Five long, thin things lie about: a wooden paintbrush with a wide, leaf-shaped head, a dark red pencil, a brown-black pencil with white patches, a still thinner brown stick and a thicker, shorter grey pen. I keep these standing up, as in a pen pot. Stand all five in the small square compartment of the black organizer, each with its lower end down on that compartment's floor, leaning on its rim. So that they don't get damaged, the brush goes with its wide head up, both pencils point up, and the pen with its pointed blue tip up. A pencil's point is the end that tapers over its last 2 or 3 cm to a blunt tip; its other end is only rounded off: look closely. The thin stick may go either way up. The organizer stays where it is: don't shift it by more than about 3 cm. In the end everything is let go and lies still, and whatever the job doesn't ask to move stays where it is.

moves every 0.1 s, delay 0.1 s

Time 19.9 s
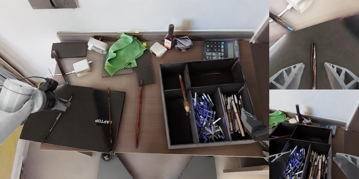C567 R576652300479559578597501525079e565637179 L418699324516594530589499454035e386602237

L499499502
L499499501
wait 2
L500501501
L500504501
L500506501
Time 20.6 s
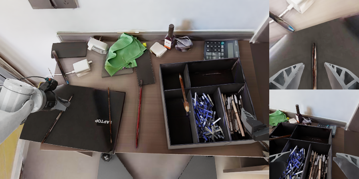C567 R576652300479559578597501525079e565637179 L418699325516594530589499454035e386602238

L500504500
L500504500
L500505500
L499506500
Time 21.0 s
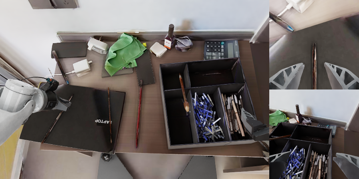C567 R576652300479559578597501525079e565637179 L418701325516594530589499454035e387603238

L499505499
L499505499
L500506500
L500506500
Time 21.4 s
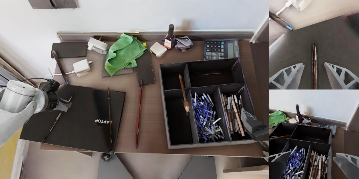C567 R576652300479559578597501525079e565637179 L418703325516594530589499454035e387603238

L500505499
L499505499e500497503
L499506499e500498504
L498505501
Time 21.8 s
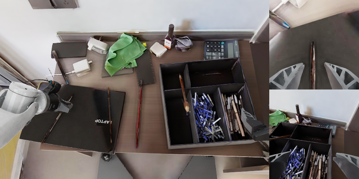C567 R576652300479559578597501525079e565637179 L418705325517594530589499454035e388604239

L498505501
L500500500
L500500500
hold
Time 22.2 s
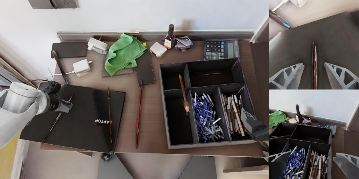C567 R576652300479559578597501525079e565637179 L418706325516594531589499454035e388604240

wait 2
L499500500
L499500500500500500465
L500500500500500500465
L500500500500500500479
hold
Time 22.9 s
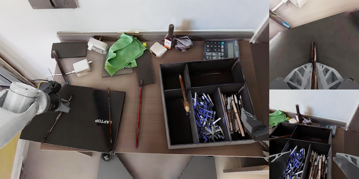C567 R576652300479559578597501525079e565637179 L418706325516594530589499454004e388604240

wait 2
L500494500
L500489500
L500481501
L501476502
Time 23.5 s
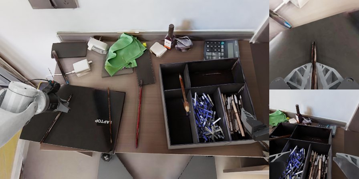C567 R576652300479559578597501525079e565637179 L418703324516594530589499454004e387602239

L501483502
L501493502
hold
hold
